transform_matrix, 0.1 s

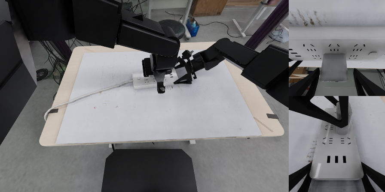R 590 -116 21, -12 84 -54, 99 14 0, 84. L 582 -16 68, 52 10 -85, -15 99 2, 65. Base. Camera 217 27 469, 50 0 -87, 0 -100 0
right matrix: -0.080 0.990 -0.118 0.590 0.530 0.143 0.836 -0.116 0.844 0.004 -0.536 0.021; gripper: 0.084
left matrix: -0.837 -0.154 0.525 0.582 -0.122 0.988 0.096 -0.016 -0.533 0.016 -0.846 0.068; gripper: 0.065
base: 0.000 0.000 0.000

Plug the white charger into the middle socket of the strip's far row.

right matrix: -0.080 0.990 -0.117 0.590 0.530 0.142 0.836 -0.116 0.844 0.005 -0.536 0.021; gripper: 0.065
left matrix: -0.828 -0.144 0.542 0.586 -0.118 0.990 0.082 -0.020 -0.549 0.004 -0.836 0.092; gripper: 0.066
